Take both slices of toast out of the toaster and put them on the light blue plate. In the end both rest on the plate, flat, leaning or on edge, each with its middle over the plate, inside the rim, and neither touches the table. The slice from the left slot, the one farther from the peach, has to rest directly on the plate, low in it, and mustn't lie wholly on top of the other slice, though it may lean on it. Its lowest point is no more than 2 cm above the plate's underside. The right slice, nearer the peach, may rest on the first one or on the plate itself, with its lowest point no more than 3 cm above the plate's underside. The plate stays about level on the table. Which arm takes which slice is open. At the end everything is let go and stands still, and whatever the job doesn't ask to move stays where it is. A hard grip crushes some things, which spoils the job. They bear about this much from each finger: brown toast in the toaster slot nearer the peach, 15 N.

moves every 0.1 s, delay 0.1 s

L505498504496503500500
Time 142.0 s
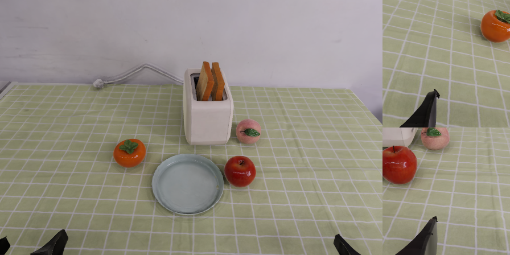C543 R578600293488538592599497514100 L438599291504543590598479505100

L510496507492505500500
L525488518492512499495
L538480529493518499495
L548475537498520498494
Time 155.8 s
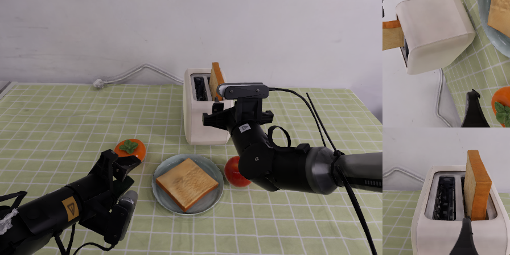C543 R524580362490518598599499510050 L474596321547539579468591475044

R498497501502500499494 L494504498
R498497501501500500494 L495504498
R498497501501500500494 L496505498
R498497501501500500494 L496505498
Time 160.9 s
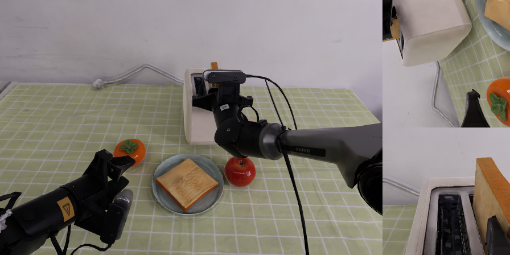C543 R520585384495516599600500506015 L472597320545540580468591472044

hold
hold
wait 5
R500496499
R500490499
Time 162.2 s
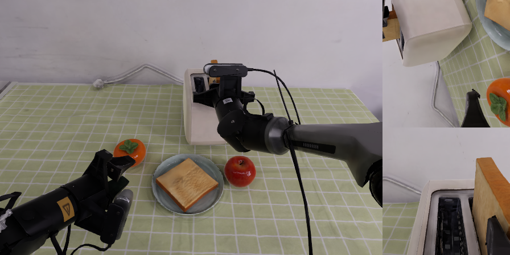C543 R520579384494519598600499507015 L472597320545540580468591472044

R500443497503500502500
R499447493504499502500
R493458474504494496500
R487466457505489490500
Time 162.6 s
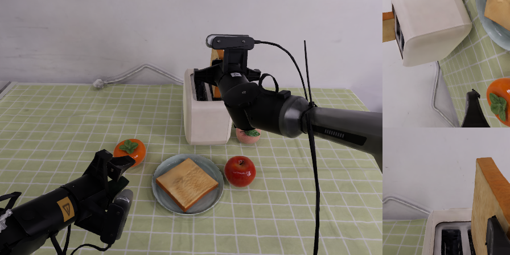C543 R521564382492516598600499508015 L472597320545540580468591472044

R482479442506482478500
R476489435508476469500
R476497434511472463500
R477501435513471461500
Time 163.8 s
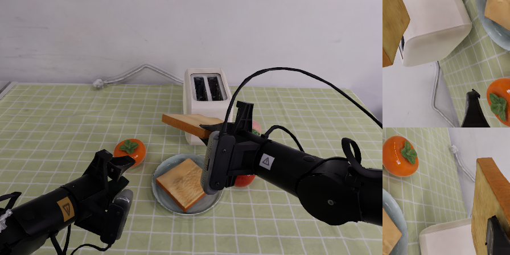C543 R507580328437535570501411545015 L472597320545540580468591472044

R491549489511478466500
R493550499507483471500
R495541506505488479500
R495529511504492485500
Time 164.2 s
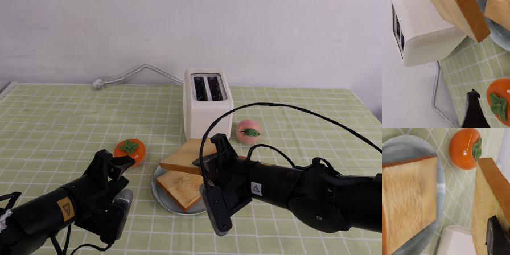C543 R506598325439553559459415534015 L472597320545540580468591472044

R494515511503495492500
R494507510502498497500
R494500507
R494496505
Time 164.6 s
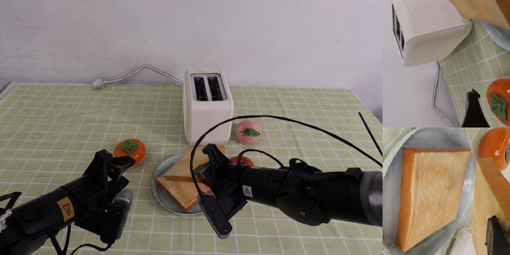C543 R506604326442558557450419531015 L472597320545540580468591472044

R494494504
R494494504
R494494504
R494494504
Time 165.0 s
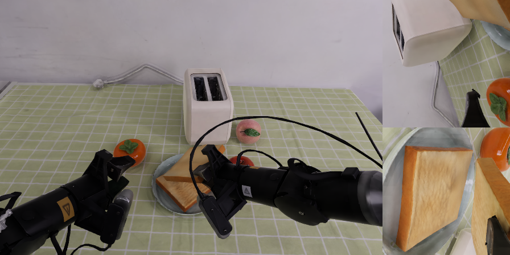C543 R506604327442558557450419531015 L472597320545540580468591472044

R494493504
R494493504
R494494504
R494493504
R494493504
R494493504
R494494504
R490497504
R486501503
R484508502
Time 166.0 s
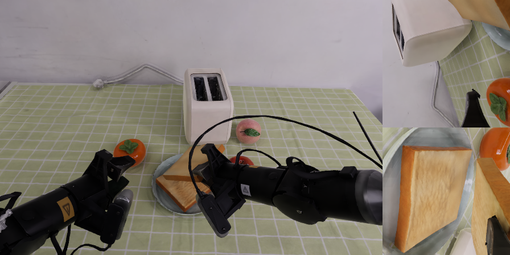C543 R505605328443558557450419532015 L472597320545540580468591472044

R483513501502499503500
R486512501502499503509
R489510500502499503500
R492505499502499502515
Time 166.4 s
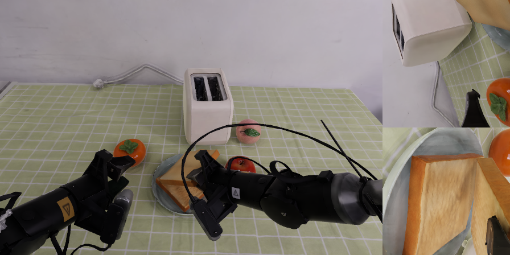C543 R502610328442558557450419532015 L472597320545540580468591472044

R494502498502499502515
R498507495501499502522
R501513493501499502515
R504516490501499501508
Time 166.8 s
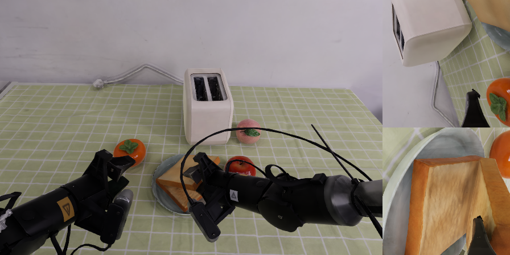C543 R502613328442557558451419531042 L472597320545540580468591472044

R506515489
R508509487
R510505485
R513495483
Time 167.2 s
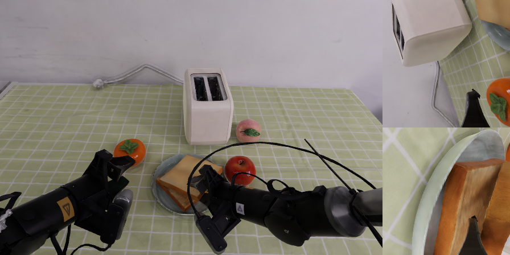C543 R506618323442559557449420531044 L472597320545540580468591472044

R514484482502500503500
R515472481502500503500
R517467479502500503500
R519460477504500505500
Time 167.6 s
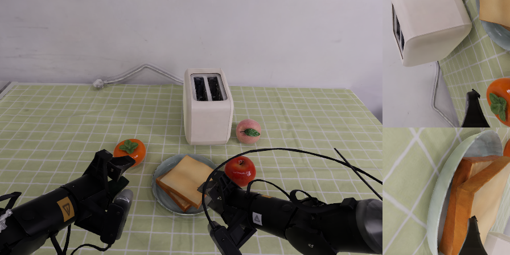C543 R512611318441556558451418529044 L472597320545540580468591472044

R521455475507500508500
R516462479507500508500
R511471484506500507500
R505485491503499504500
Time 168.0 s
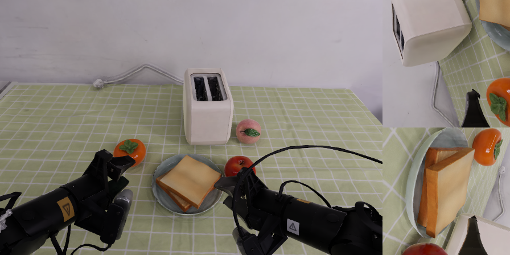C543 R518597312437546563458412523044 L472597320545540580468591472044

R502493494
R500498496
R499499497
R500499497
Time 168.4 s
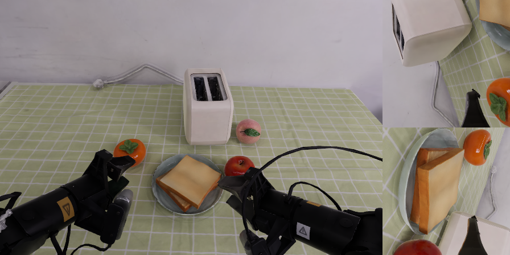C543 R518596311436545562459412522044 L472597320545540580468591472044

R500499498
R500499498
R500499498
R500499498
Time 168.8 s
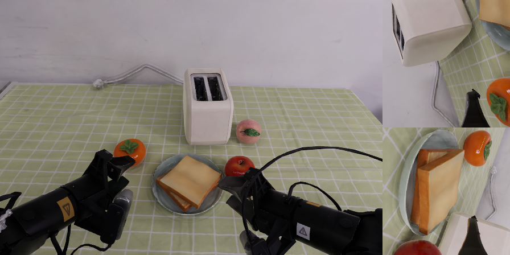C543 R518596311436545562459412522044 L472597320545540580468591472044

R500499498
R500499498
R500499498
R500499498
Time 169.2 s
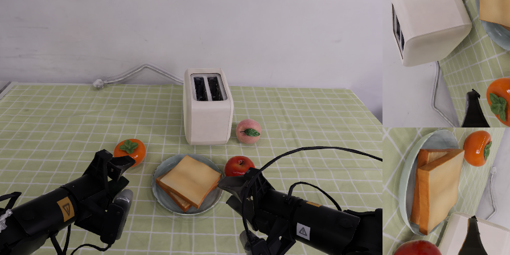C543 R518596311436545562459412522044 L472597320545540580468591472044

R500499498
R500499498
R500499498
R500499498
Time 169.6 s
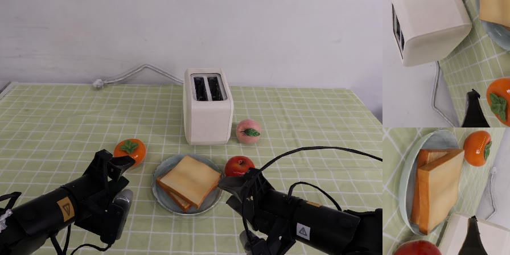C543 R518596311436545562459412522044 L472597320545540580468591472044

R500499498
R500499498
R500499498
R500499498
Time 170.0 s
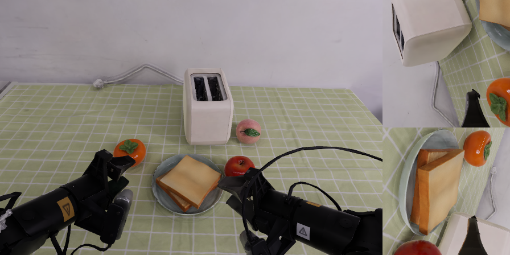C543 R518596311436545562459412522044 L472597320545540580468591472044

R500499498
R500499498
R500499498
done
